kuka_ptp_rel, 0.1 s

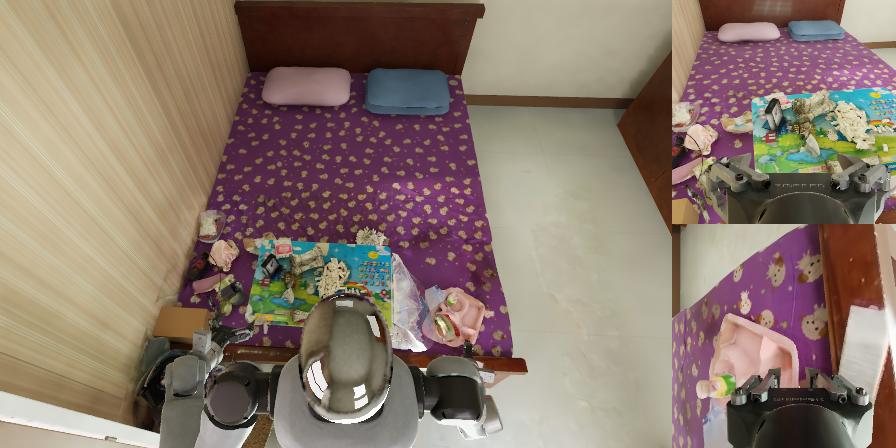R joints -67 67 20 27 117 -3 -17, 345 -524 36, 67 -26 -69, -70 10 -71, 29. L joints 129 -72 -74 -136 -29 32 31, 294 337 511, 77 -22 -60, -25 -97 4, 102. Camera -157 3 1712, 56 2 -83, 0 -100 -2

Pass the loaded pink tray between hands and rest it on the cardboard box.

R: PTP_REL {A1 1.07, A2 0.19, A3 -0.22, A4 -1.67, A5 -0.21, A6 -0.34, A7 -0.50}
R: GRIP(29.1)
